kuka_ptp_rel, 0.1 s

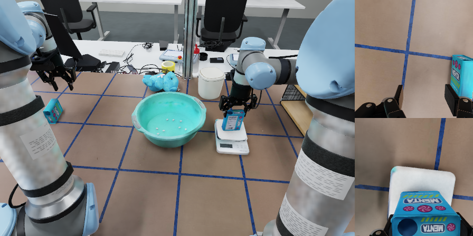R joints 92 -74 106 -123 -90 -6, 547 -222 112, 1 -1 -100, 14 -99 1, 81. L joints -63 -104 -96 -70 90 198, 572 516 189, 0 0 -100, -14 99 0, 61. Camera -111 -18 674, 74 5 -67, 7 -100 1

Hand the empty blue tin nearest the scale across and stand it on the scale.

R: GRIP(40.6)
L: PTP_REL {A1 0.01, A2 -0.02, A3 0.08, A4 -0.07, A5 -0.03, A6 -0.01}
L: GRIP(61.1)
